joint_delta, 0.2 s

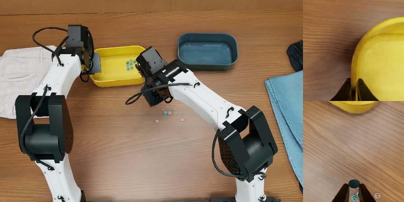R joints 36 118 92 -51 0 4, 364 8 82, 20 13 -97, 52 -86 -1, 10. L joints -1 123 90 -36 -2 -6, 490 242 52, 38 3 -93, 8 -100 0, 4. Camera 31 29 905, 35 -1 -94, -3 -100 0

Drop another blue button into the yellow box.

R499556617546535530496 L500500500500500500497
